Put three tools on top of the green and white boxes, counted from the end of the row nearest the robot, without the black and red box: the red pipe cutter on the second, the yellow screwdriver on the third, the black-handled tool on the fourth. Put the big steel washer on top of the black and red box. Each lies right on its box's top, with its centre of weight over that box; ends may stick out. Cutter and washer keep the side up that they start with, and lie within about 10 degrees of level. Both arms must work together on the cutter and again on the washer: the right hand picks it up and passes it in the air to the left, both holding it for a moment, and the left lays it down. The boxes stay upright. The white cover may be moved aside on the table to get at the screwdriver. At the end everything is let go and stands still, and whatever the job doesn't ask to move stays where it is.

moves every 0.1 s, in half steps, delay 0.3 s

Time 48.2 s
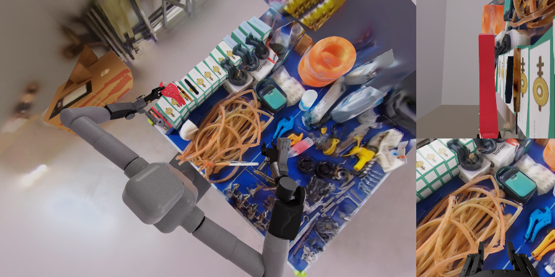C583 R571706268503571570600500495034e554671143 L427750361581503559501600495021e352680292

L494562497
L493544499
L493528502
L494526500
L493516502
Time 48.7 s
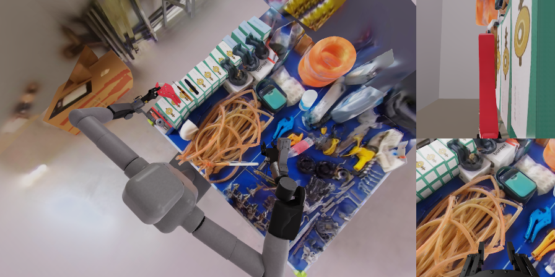C583 R571706268503571570600500495034e554671143 L419763365579504562500600494021e353690294

Re497490500 L492508500
Re497490500 L492506500
L492506500
L492504500
L492504500
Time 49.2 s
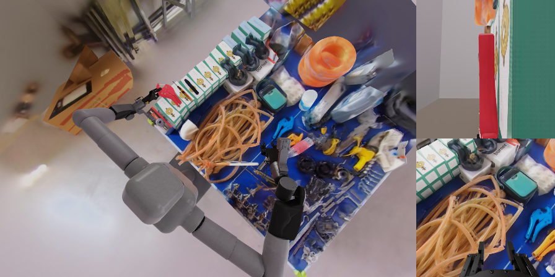C583 R571706268503571570600500495034e554671143 L419766365579504562500600494021e354693294

L493504502
L494504500
L497504500
L497504500
hold
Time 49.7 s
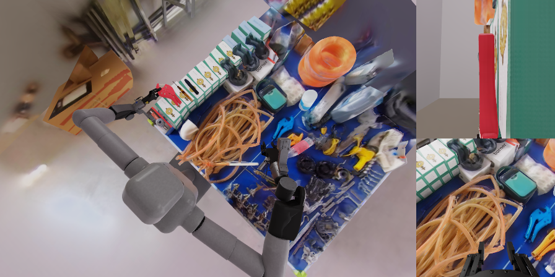C583 R571706268503571570600500495034e553670143 L418766365578504562500600495021e354693294

hold
hold
hold
L500502500499500501523
L500502500499500501523
L501500499500500500519
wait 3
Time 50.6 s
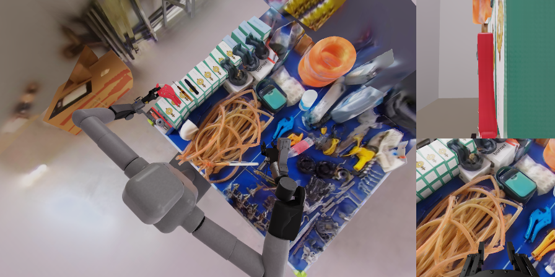C583 R571706268503571570600500495034e553670143 L418766365578505562498600494039e354692294

hold
L488500492
L474498484
L446498473
L426496463
L436500469
L452500481
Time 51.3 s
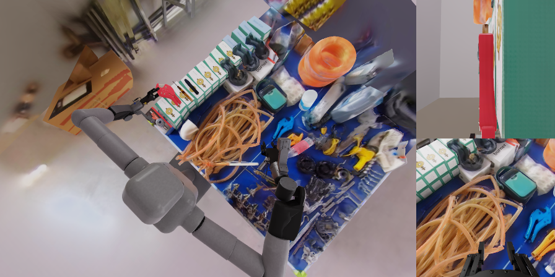C583 R571706268503571570600500495034e553670143 L413765362578503562500600495042e353691294

L477498493
L491500498
hold
hold
hold
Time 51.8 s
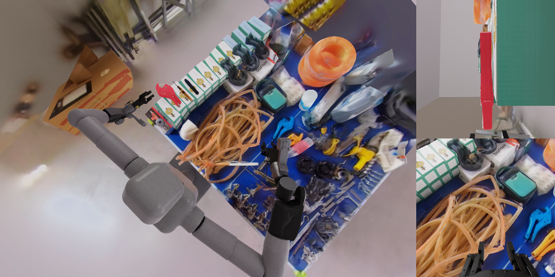C583 R571706268503571570600500495034e553670143 L403765358578505562499600494042e353688293

hold
hold
hold
hold
hold
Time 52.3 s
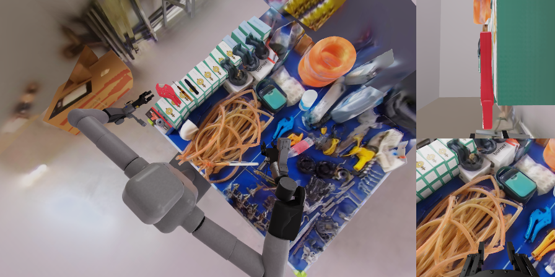C583 R571706268503571570600500495034e553670143 L403765358578505562499600494042e353688293

hold
hold
hold
hold
hold
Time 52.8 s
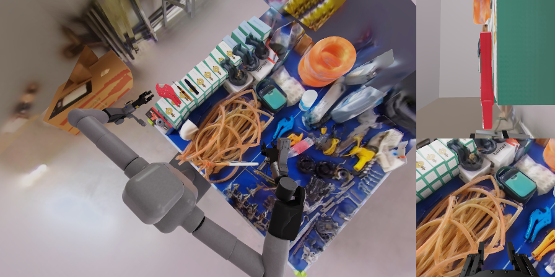C583 R571706268503571570600500495034e553670143 L403765358578505562498600494042e353688293

hold
hold
hold
hold
hold
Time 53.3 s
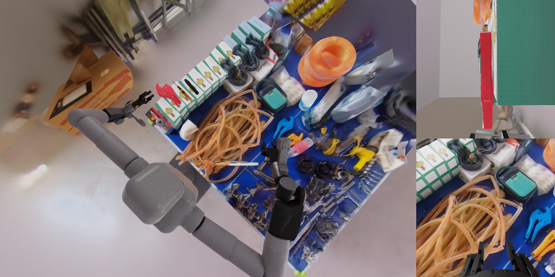C583 R571706268503571570600500495034e553670143 L403765358578505562498600494042e353688293

done
